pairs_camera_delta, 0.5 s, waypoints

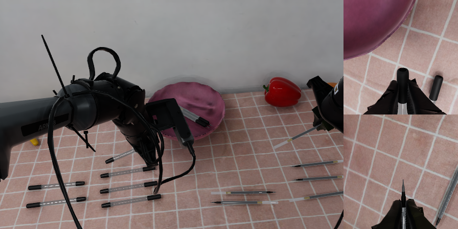R 308 19 593, 11 38 92, 41 82 -39, 4. L -50 62 631, 13 39 91, 36 84 -42, 8. Camera 557, -7 -70 -71

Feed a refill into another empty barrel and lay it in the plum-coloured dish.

R: position x=-50 y=-62 z=-37 rotation rx=+21.7 ry=-10.2 rz=-13.4 grip=-4 | L: position x=+20 y=-29 z=-37 rotation rx=+13.4 ry=+5.2 rz=-12.4 grip=-8
